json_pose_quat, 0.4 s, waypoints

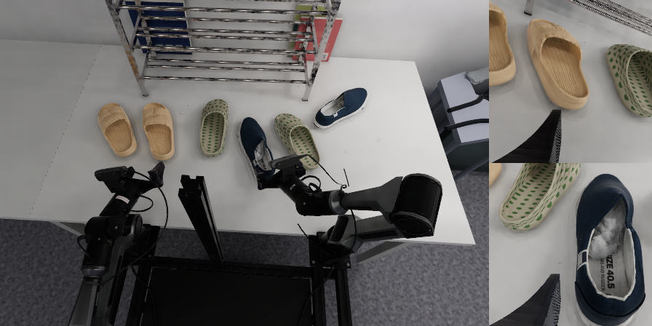R 213 -110 97, 74 40 -54, 41 -90 -11, 100. L 167 266 139, 91 -15 -38, 0 -93 36, 100. Camera -200 -24 892, 47 0 -88, 4 -100 2
{"right": {"position": [0.213, -0.110, 0.097], "rotation": [0.149, -0.862, -0.162, -0.456], "gripper": 0.100}, "left": {"position": [0.167, 0.266, 0.139], "rotation": [0.156, 0.823, 0.100, 0.537], "gripper": 0.100}}

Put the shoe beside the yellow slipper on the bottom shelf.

{"right": {"position": [0.242, -0.087, 0.034], "rotation": [0.074, -0.875, -0.158, -0.451]}}
